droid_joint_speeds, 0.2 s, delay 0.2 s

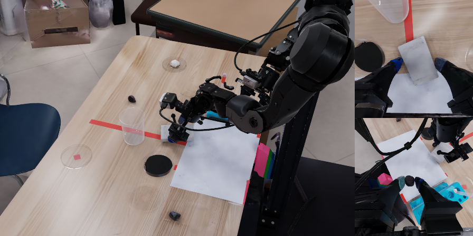R joints -15 52 -46 107 17 6 -9, 143 -52 97, 35 65 -67, 88 -48 0, 23. L joints -23 6 40 52 -22 29 40, 335 1 24, 47 -5 -88, -8 -100 1, 75. Camera 77 856 912, 21 -70 -68, -96 -29 1

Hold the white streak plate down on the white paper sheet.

[0.00, 0.00, 0.00, 0.00, 0.00, 0.00, 0.00, 1.00, 0.35, -0.41, 0.02, 0.69, 0.02, 0.02, 0.18, 0.62]
